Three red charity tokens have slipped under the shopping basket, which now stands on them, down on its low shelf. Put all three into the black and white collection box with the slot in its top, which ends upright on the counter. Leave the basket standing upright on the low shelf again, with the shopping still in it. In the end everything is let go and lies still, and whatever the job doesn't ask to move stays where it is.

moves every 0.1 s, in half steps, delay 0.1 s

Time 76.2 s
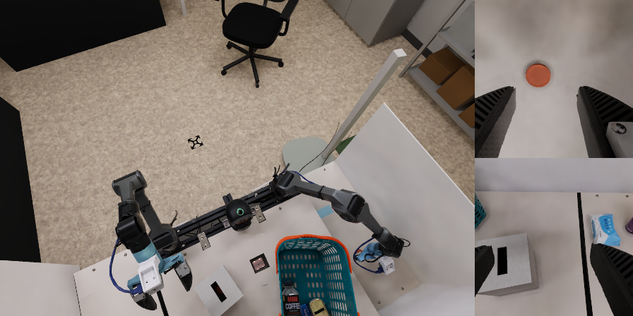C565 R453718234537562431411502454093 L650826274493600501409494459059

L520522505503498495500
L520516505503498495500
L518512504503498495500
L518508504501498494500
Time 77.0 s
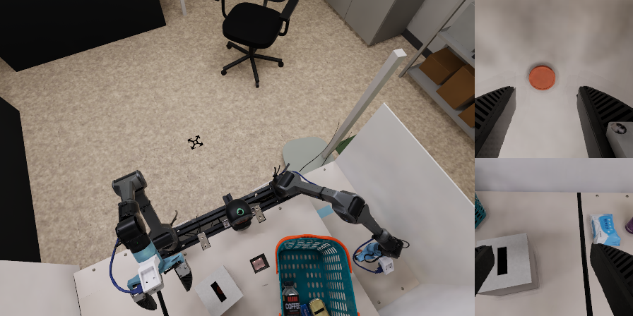C565 R453718234537562431411502454093 L652828274494600503409496458059

L508506502
L504502500
hold
hold
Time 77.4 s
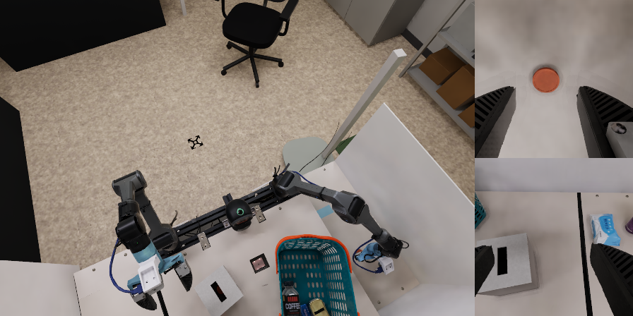C565 R453718234537562431411502454093 L652829275495600503409497458059

hold
L500514500
L498528499
L498526499
L495528502
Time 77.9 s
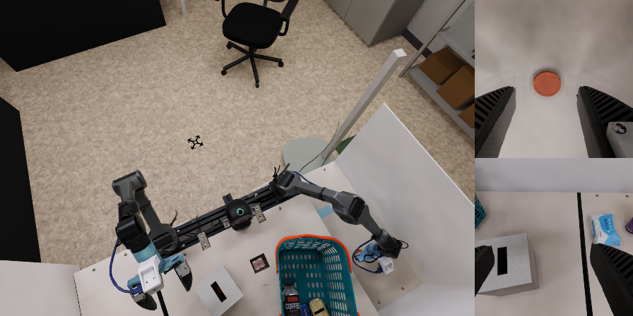C565 R453718234537562431411502454093 L653831274496600503409498458059

L493526501
L493524501
L492524503
L490520502
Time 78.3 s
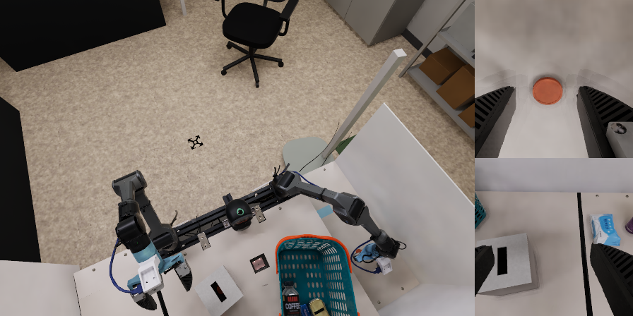C565 R453718234537562431411502454093 L653835274497600502409498458059

L490520502
L490520502
L490522502
L490516502
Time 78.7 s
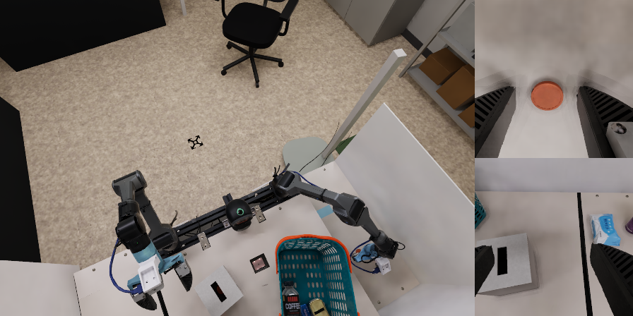C565 R453718234537562431411502454093 L653837274497600502409498458059

L490510502
L490506502
L490506502
L490506502
L492506503
L492506503
L492506503
L492506503
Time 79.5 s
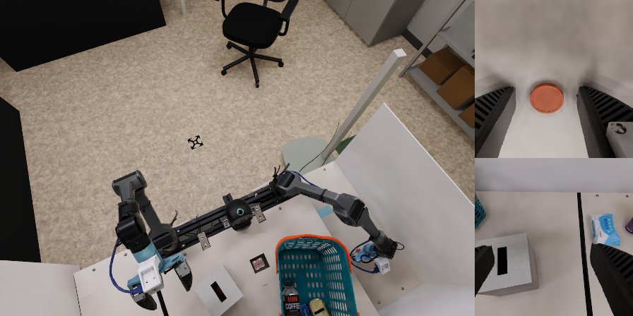C565 R453718234537562431411502454093 L653838274497600502409498458059

L494506504
L495504502
L495504502
L495504502
L496504500
L497504501
L497504501
L497504501
L497504501
L497504501
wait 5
L497502501500500500494
L497502501499500502494
L497502501499500502488
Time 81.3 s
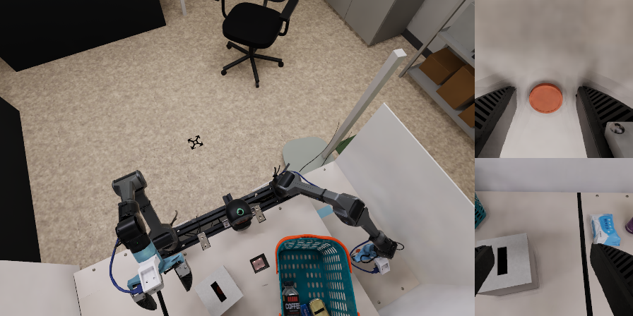C565 R453718234537562431411502454093 L653838274497600502409498458055

L500502504502498501488
L503502504500498500488
L507502508500498500488
L510502507500496500488
